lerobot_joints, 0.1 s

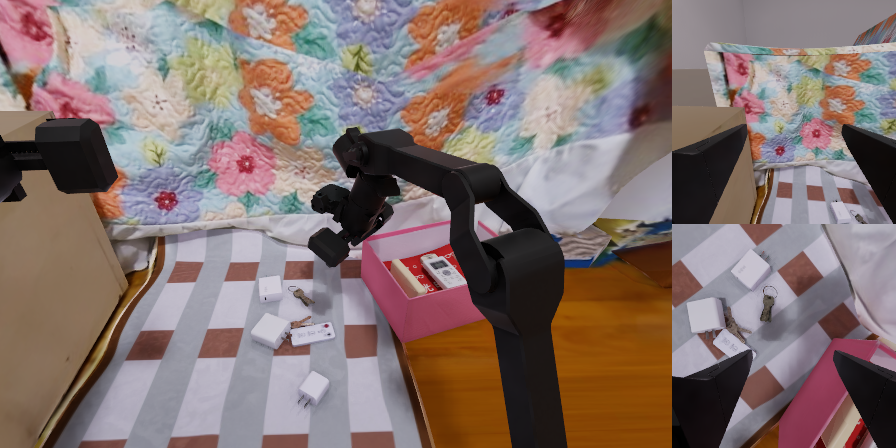R joints 22 119 110 -62 -9 -28, 433 -52 141, 23 25 -94, 78 -63 2, 75. L joints 5 37 62 -23 0 0, 246 271 445, 100 9 4, 9 -100 -1, 86. Camera -121 -22 569, 84 -2 -55, -3 -100 0
{"right_j1.pos": 21.7, "right_j2.pos": 119.3, "right_j3.pos": 109.8, "right_j4.pos": -62.2, "right_j5.pos": -8.7, "right_j6.pos": -28.3, "right_grip.pos": 87, "left_j1.pos": 5.1, "left_j2.pos": 37.1, "left_j3.pos": 62.4, "left_j4.pos": -23.1, "left_j5.pos": -0.2, "left_j6.pos": 0.3, "left_grip.pos": 100}

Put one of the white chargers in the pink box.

{"right_j1.pos": 34.5, "right_j2.pos": 129.6, "right_j3.pos": 116.6, "right_j4.pos": -65.9, "right_j5.pos": -5.1, "right_j6.pos": -23.3, "right_grip.pos": 87, "left_j1.pos": 5.3, "left_j2.pos": 38.0, "left_j3.pos": 62.7, "left_j4.pos": -23.6, "left_j5.pos": 0.2, "left_j6.pos": 0.0, "left_grip.pos": 100}
